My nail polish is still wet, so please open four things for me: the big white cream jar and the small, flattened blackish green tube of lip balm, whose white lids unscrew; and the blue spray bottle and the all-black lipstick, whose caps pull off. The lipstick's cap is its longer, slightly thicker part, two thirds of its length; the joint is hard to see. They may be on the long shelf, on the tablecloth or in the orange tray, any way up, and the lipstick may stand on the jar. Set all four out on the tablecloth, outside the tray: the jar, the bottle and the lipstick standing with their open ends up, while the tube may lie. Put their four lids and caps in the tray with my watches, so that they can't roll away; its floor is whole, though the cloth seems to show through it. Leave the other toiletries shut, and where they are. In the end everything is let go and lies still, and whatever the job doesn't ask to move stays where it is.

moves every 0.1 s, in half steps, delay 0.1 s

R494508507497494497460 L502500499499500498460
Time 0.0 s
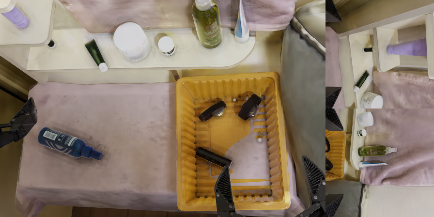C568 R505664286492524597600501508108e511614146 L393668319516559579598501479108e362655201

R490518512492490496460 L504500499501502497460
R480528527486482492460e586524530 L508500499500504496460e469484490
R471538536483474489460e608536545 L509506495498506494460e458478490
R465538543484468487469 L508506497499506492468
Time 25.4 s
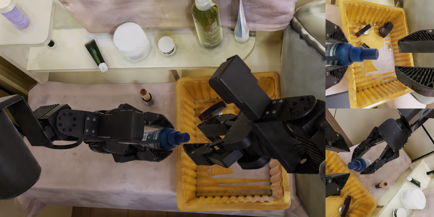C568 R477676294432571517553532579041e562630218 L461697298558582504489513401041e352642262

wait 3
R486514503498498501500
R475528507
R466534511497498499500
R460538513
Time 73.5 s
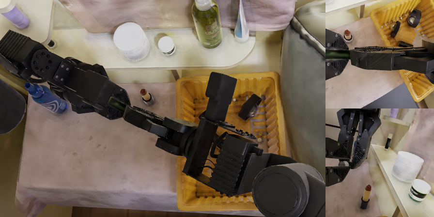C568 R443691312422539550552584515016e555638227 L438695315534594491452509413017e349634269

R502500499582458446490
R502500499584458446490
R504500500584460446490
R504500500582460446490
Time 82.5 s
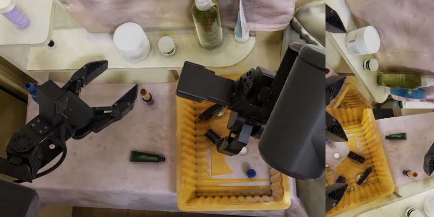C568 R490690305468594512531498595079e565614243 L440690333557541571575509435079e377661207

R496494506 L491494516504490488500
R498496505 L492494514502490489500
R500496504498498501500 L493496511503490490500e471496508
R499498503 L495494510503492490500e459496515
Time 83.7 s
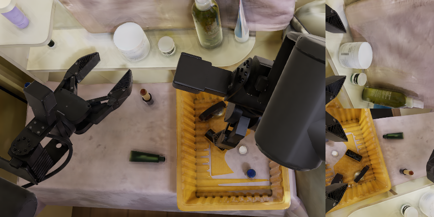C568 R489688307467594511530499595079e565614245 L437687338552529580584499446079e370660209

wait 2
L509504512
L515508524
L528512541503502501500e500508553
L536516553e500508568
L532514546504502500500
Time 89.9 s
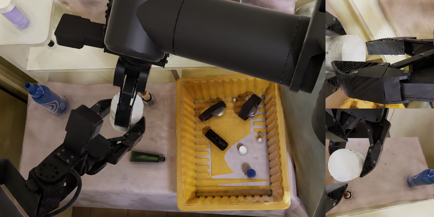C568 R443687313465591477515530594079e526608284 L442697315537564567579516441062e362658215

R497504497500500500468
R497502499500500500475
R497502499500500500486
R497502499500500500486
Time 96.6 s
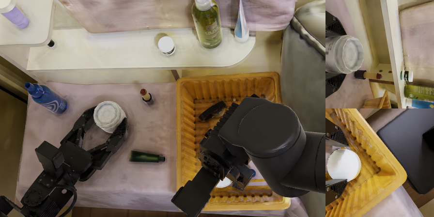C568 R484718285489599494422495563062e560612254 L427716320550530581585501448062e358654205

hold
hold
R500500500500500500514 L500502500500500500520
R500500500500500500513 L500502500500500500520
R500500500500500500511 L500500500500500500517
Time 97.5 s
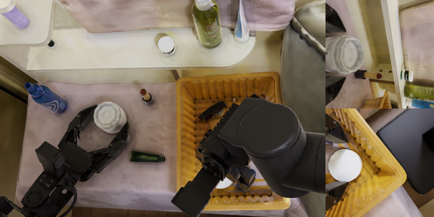C568 R484718285489599494422495563073e560612254 L427716320550530581585501447081e357654205

hold
R501482502 L491494488
R503462501 L485488476
R503440508 L474482463
R504428511 L470478458
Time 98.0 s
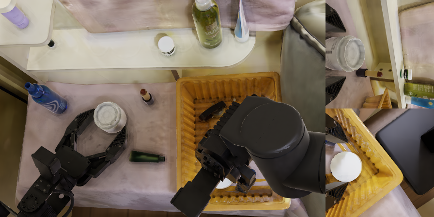C568 R484714284489599493422496563073e562610253 L426715317550530581585501447081e355652202

R504434511 L473480461
R504424511 L477464466
R503410509 L477446468
R500426513 L484450480
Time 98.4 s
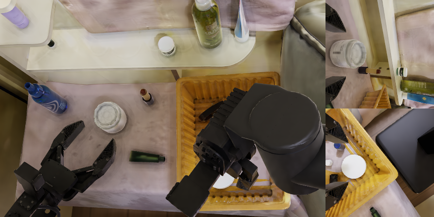C568 R485699284490599492422497563073e565605251 L421708309550530581585501447081e349646196

R500450513e508492486 L491466488
R502476506e503502490 L497482497
R499492503 L497494499
L496498501
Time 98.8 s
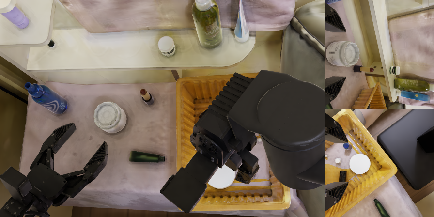C568 R485691286489599494422495563073e566603249 L420703307550530581585501447081e345642194

L496498501
L497498503
hold
hold
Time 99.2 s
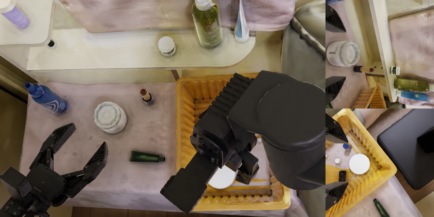C568 R485691286489599494422495563073e567603249 L420703307550530581585501447081e345642194

hold
hold
hold
hold
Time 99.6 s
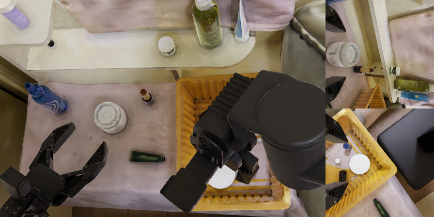C568 R485691286489599494422495563073e567603249 L419703307550530581585501447081e345642194

hold
hold
hold
hold
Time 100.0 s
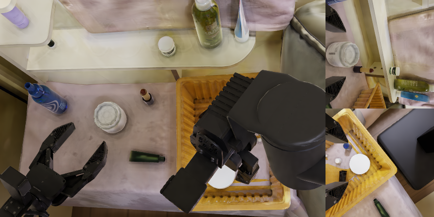C568 R485691286489599494422495563073e567603249 L419703307550530581585501447081e345642194

done
